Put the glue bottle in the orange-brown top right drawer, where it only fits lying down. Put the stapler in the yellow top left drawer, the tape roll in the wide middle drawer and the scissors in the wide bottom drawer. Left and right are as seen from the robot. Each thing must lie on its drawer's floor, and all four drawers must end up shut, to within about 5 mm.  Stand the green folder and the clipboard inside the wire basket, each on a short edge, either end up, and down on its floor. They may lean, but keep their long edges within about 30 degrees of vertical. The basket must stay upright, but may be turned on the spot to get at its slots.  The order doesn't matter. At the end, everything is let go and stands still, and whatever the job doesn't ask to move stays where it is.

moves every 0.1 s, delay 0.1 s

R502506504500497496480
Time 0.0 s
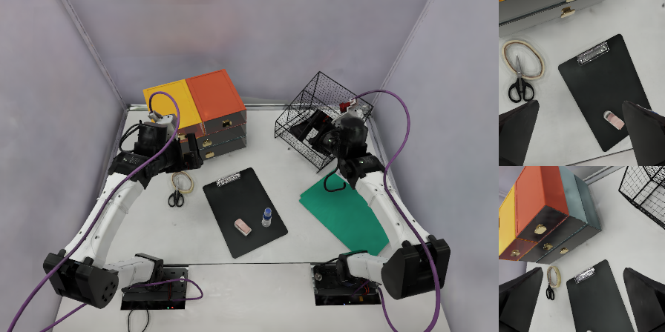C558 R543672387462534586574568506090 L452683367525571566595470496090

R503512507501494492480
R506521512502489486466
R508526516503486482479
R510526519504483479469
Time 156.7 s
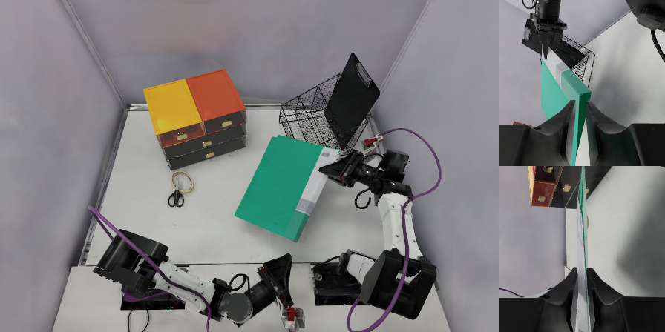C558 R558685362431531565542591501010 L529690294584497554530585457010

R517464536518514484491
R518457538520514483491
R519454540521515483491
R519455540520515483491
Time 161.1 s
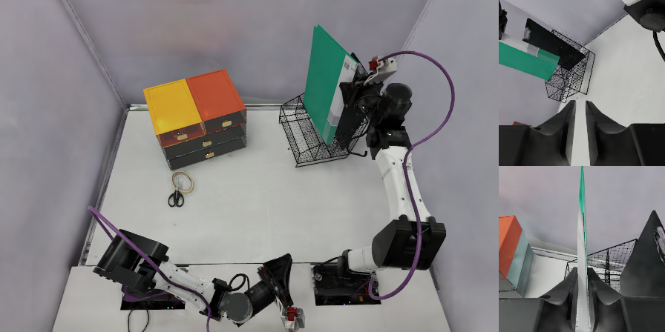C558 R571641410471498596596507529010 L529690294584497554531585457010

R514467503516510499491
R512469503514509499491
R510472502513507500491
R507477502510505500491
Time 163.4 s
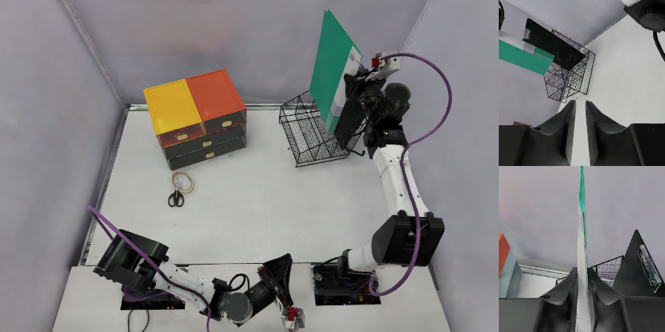C558 R574636413478488597597503523010 L529690294584497554531585457010

R504516510498502502491
R507520504499502502491
R509526502501502503491
R510528497501502503491
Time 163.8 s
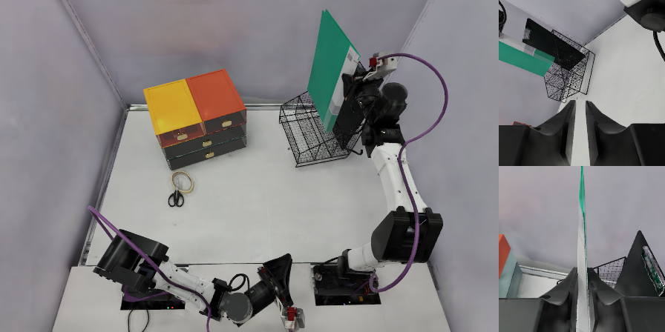C558 R573638415477486596597503523010 L529690294584497554531585457010

R511528493501502504491
R514526490501503504491
R516528490501503504491
R516534495499502504491
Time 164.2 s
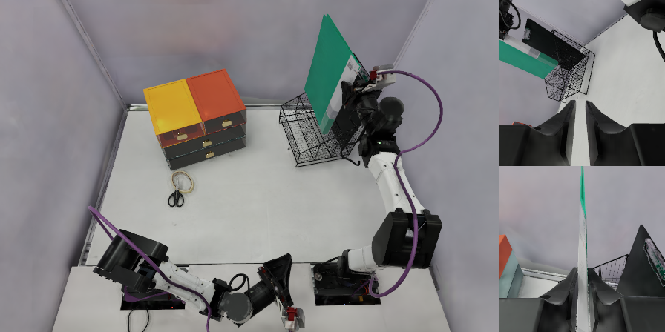C558 R574643412477481595597505524010 L529690294584497554531585457010

R516539500497502504491
R516549504495502504491
R517558507494503504491
R519567509492503504491
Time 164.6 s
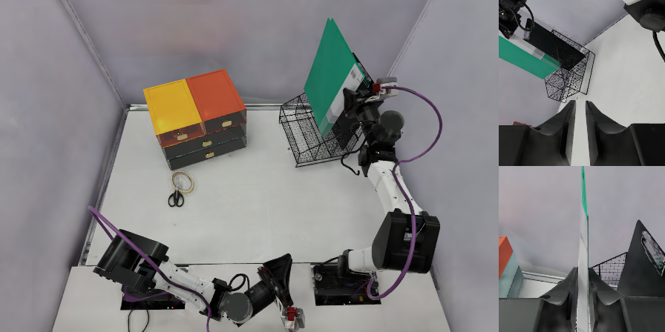C558 R576646410477475594597506525010 L529690294584497554531585457010

R520575512490503505491
R519568513488503504491
R518568513486504504491
R519569513485504503491
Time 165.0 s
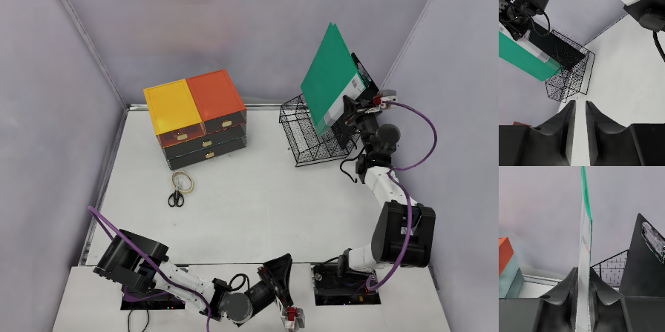C558 R578653409476468592596508527010 L529690294584497554531585457010

R518571513484505503491
R519572513483505503491
R518570513481505503491
R518568513481505502491
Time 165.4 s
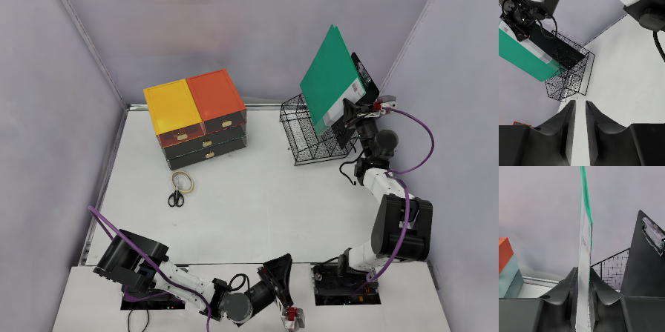C558 R579657409476465591596508528010 L529690294584497554531585457010

R516565512480505502521
R515564512480505502521
R515561512480505502519
R511550510483504502500
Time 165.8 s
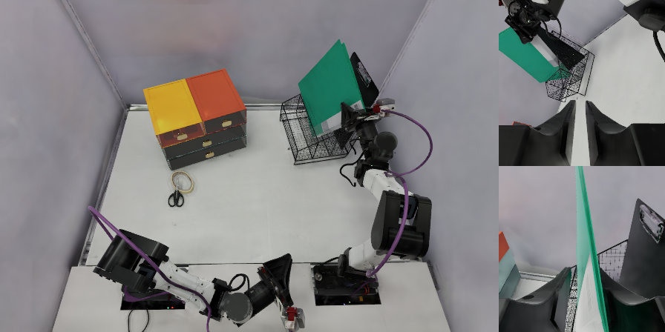C558 R581662410477469592596509527029 L529690294584497554531585457010

R508543508486504502500
R508542508486503502500
R506540507487503503500
R506530500487501502500
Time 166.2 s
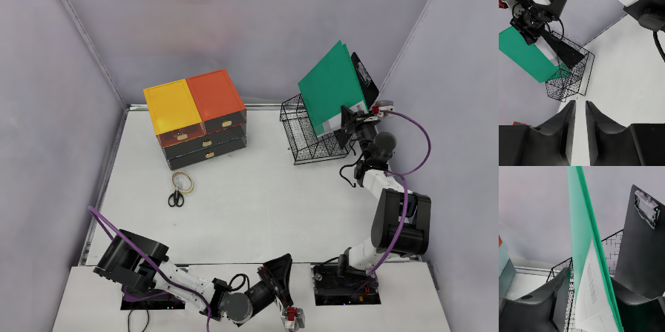C558 R583667411480474594597511524030 L529690294584497554531585457010

R504515491489500501500
R504499481491499499500
R502487474492498498500
R499479473495497497500
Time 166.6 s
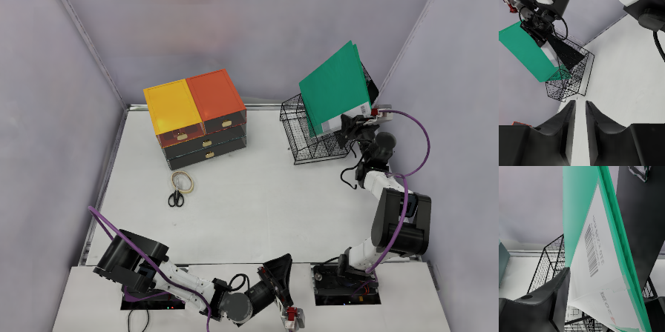C558 R586677410483488598597517519030 L529690294584497554531585457010

R498477475497496497500
R497483480497496497500
R498488484497496498500
R498486486498496498500
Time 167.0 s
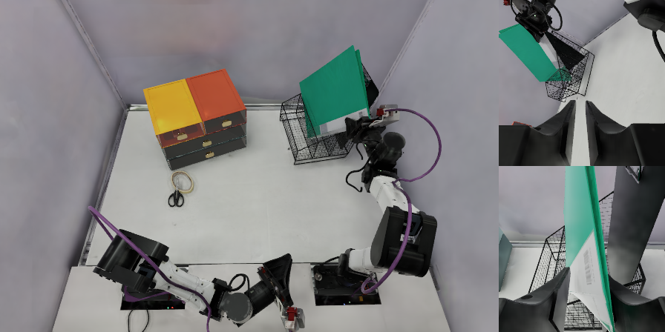C558 R587674404483494598597516518030 L529690294584497554531585457010

R497481486500496498500
R497478487501496498500
R497474487502497498500
R497473489503497498500
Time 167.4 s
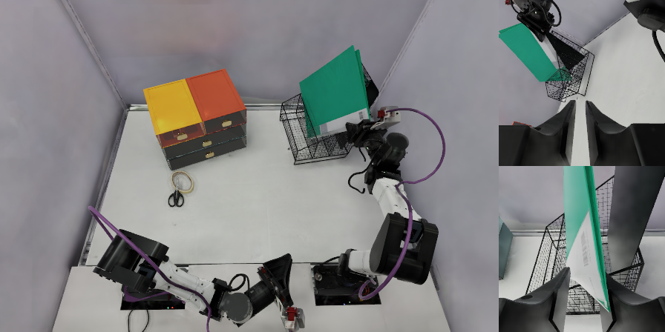C558 R587676400482501598597518518030 L529690294584497554531585457010

R497472492505497498500
R497471495506497497500
R497471497507497497500
R497470498508497497500
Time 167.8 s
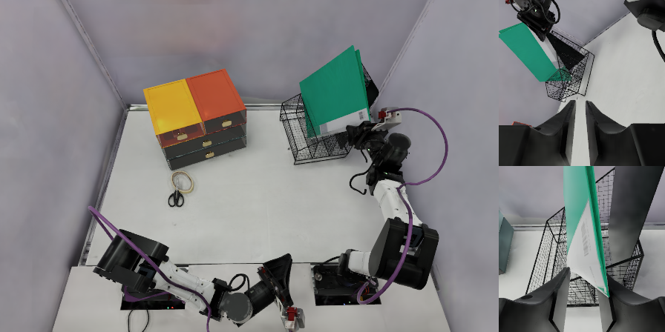C558 R587677399481505598597518518030 L529690294584497554531585457010

R497468498508498498500
R497467498509498498500
R497470498508498498500
R498479498506498499500
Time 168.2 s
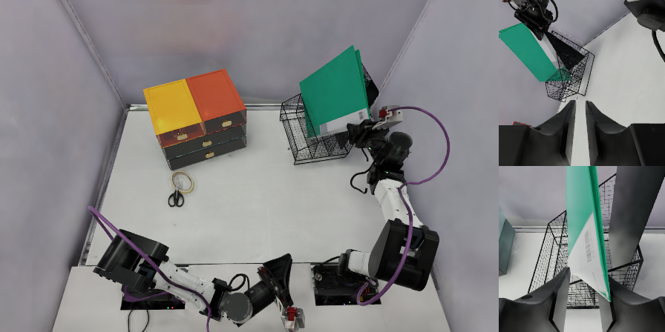C558 R587673398480502598597516519030 L529690294584497554531585457010

R499491500503499499500
hold
R500502502
R500502502
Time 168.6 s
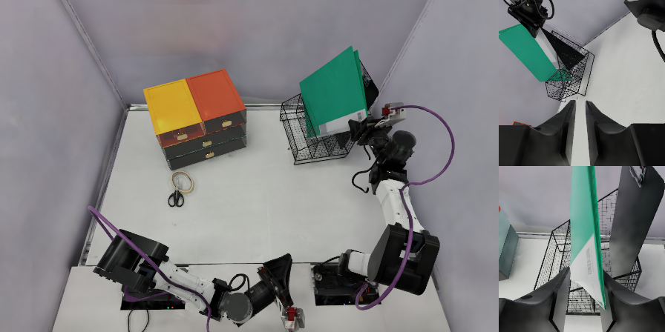C558 R587669398479498598597515521030 L529690294584497554531585457010

R500502501
R500503501
R500503501
R500504501
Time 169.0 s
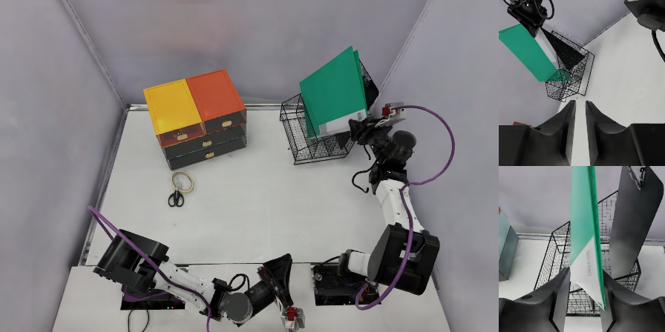C558 R587668398479498598597514521030 L529690294584497554531585457010

R500504501
R500504501
R500504501
R500506503503498503500
R499508505507496505500
R498511507511494508500
R498514507513492510500
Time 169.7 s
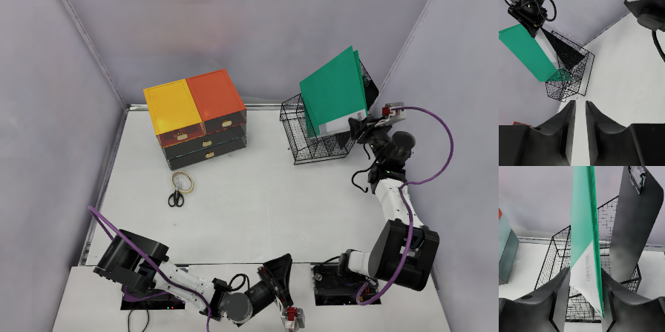C558 R587669400477493597596514523030 L529690294584497554531585457010

R498508505513493510500
R497500502514493508500
R496492498512495505500
R497489495509496503500
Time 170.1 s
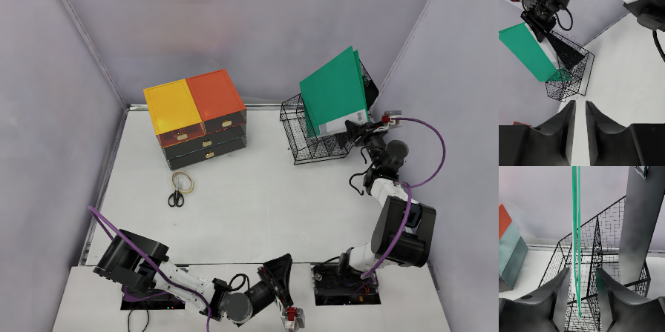C558 R587675403473483595593520530030 L529690294584497554531585457010

R498493494505498502491
R499499495501499502491
R500504496499500503493
R500507497498500503500
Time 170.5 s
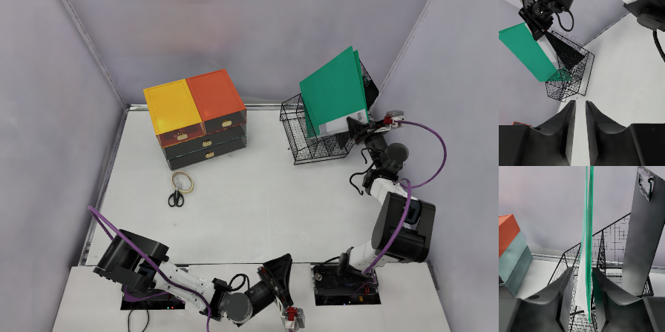C558 R586671403470475592592517534022 L529690294584497554531585457010

R500507497498500503500
R501504498
R501502499499500501479
R501500500499500500479
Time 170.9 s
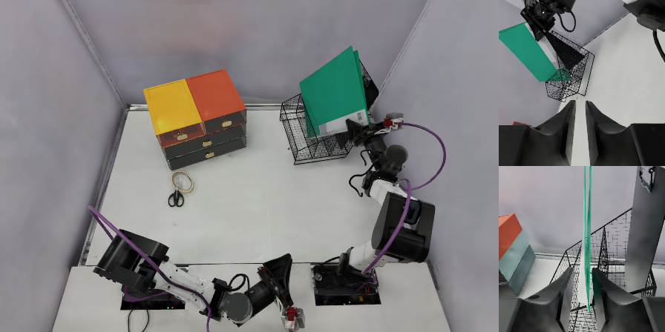C558 R586672402471476593592520534018 L529690294584497554531585457010

R500500500500500500487
R500500500500500500493
R500500500500500499493
R500500500500500499493
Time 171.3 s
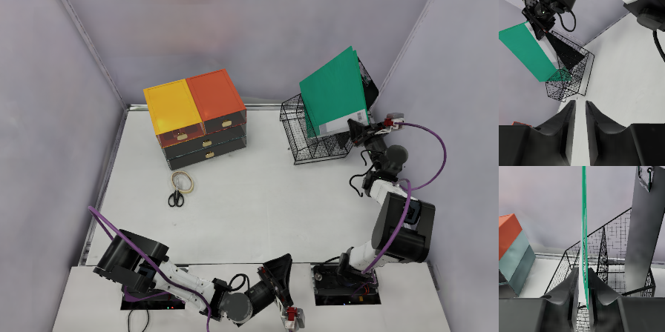C558 R586672402471476593592520534009 L529690294584497554531585457010

R499496498499500499493
R499492496498501498493
R498485493496502497493
R497478490495502495493
R495472491493503494493
R494467494492504492493
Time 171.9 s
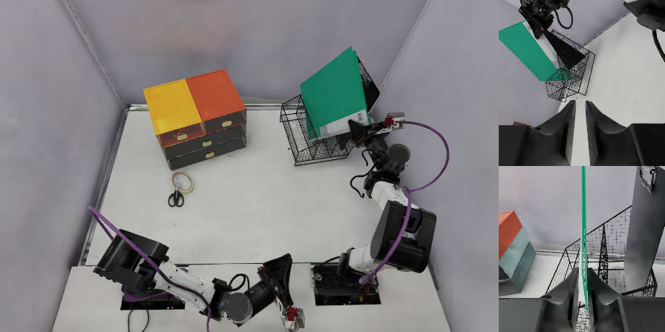C558 R585670399471480594592520532009 L529690294584497554531585457010

R493464498492505491493
R493463499492506490493
R492462500493506490493
R493461501493507489493
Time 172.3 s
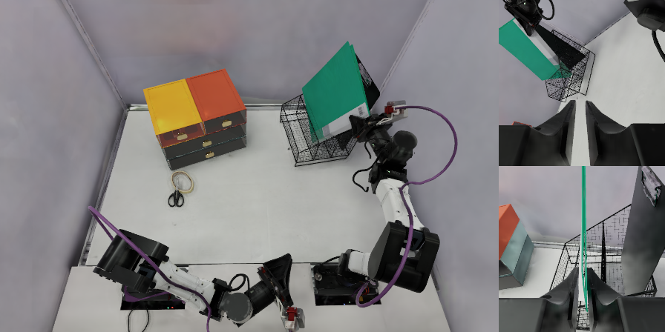C558 R583663398473492596594518528009 L529690294584497554531585457010

R494460501493507489493
R494457501493507489493
R495457502494507489493
R494459503494507489493
